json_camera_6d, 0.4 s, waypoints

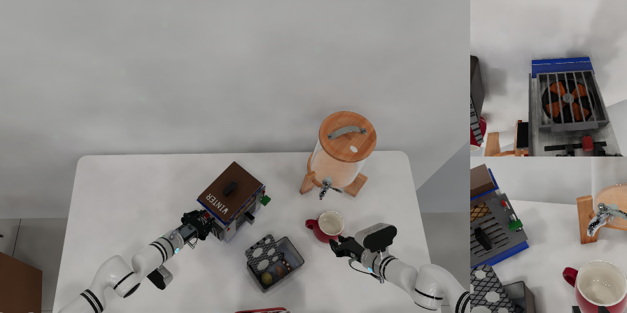R 292 243 1203, -37 -12 92, 91 -26 33, 24. L -81 175 1200, 53 -31 79, -74 -63 25, 27. Camera 1328, -1 -44 -90
{"right": {"position": [0.292, 0.243, 1.203], "rotation": [-0.197, -0.959, -0.203, 0.908, -0.256, 0.331], "gripper": 0.024}, "left": {"position": [-0.081, 0.175, 1.200], "rotation": [-0.421, 0.714, 0.559, -0.738, -0.628, 0.246], "gripper": 0.027}}

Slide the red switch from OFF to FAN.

{"right": {"position": [0.292, 0.242, 1.203], "rotation": [-0.196, -0.959, -0.203, 0.908, -0.256, 0.331], "gripper": 0.024}, "left": {"position": [-0.073, 0.187, 1.199], "rotation": [-0.387, 0.749, 0.538, -0.745, -0.598, 0.297], "gripper": 0.027}}
